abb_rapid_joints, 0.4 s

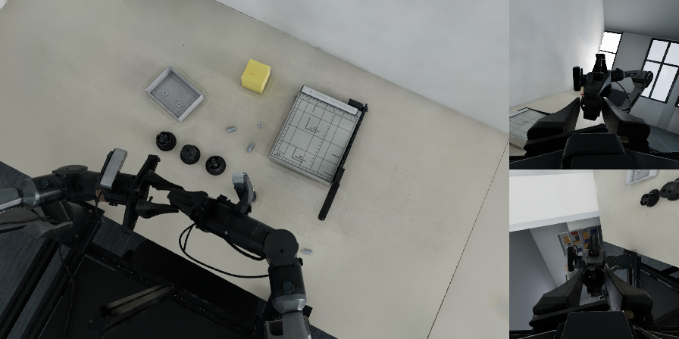R joints 34 68 -45 88 54 -5, 153 16 317, 0 97 -24, -18 -24 -95, 35. L joints -35 65 -15 44 -68 -43, 150 26 316, 26 -94 20, -95 -21 23, 35. Camera 130 -156 1101, 17 8 -98, 43 -90 0
T_ROB_R: MoveAbsJ [34.0,68.0,-44.6,87.8,54.3,-5.1], vmax, fine, tool0;
T_ROB_R: g_MoveTo 34.9;
T_ROB_L: MoveAbsJ [-34.5,65.4,-15.3,43.6,-68.5,-42.8], vmax, fine, tool0;
T_ROB_L: g_MoveTo 34.9;

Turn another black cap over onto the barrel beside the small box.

T_ROB_R: g_MoveTo 25.1;
T_ROB_L: MoveAbsJ [-34.7,65.3,-15.3,43.3,-68.2,-42.8], vmax, fine, tool0;
T_ROB_L: g_MoveTo 22.6;
